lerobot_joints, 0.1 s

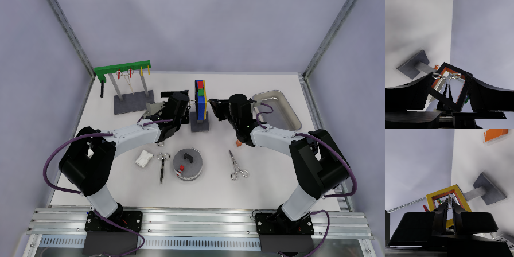R joints 28 99 53 23 11 99, 442 -59 161, 88 27 -38, -38 -4 -92, 9. L joints -37 100 62 4 -32 -111, 436 58 163, 88 0 -48, 48 2 88, 84. Camera -110 12 854, 52 2 -85, 2 -100 -1
{"right_j1.pos": 28.4, "right_j2.pos": 99.1, "right_j3.pos": 53.3, "right_j4.pos": 23.2, "right_j5.pos": 10.7, "right_j6.pos": 99.0, "right_grip.pos": 11, "left_j1.pos": -37.1, "left_j2.pos": 100.1, "left_j3.pos": 62.1, "left_j4.pos": 4.1, "left_j5.pos": -32.0, "left_j6.pos": -110.5, "left_grip.pos": 100}

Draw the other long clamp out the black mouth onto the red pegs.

{"right_j1.pos": 28.4, "right_j2.pos": 99.1, "right_j3.pos": 53.3, "right_j4.pos": 23.3, "right_j5.pos": 10.8, "right_j6.pos": 99.1, "right_grip.pos": 0, "left_j1.pos": -37.0, "left_j2.pos": 100.1, "left_j3.pos": 62.2, "left_j4.pos": 4.4, "left_j5.pos": -31.9, "left_j6.pos": -110.6, "left_grip.pos": 100}
